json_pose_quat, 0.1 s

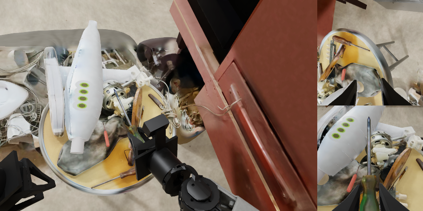R 461 -78 119, 88 19 -44, 18 -98 -6, 24. L 407 125 121, -12 -60 -79, -20 80 -57, 31. Camera 286 34 600, 41 -34 -85, -37 -91 19
{"right": {"position": [0.461, -0.078, 0.119], "rotation": [0.072, -0.846, -0.063, -0.525], "gripper": 0.024}, "left": {"position": [0.407, 0.125, 0.121], "rotation": [0.092, 0.078, -0.943, 0.309], "gripper": 0.031}}

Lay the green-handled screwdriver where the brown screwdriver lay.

{"right": {"position": [0.466, -0.121, 0.105], "rotation": [0.032, -0.865, -0.019, -0.501], "gripper": 0.000}, "left": {"gripper": 0.032}}
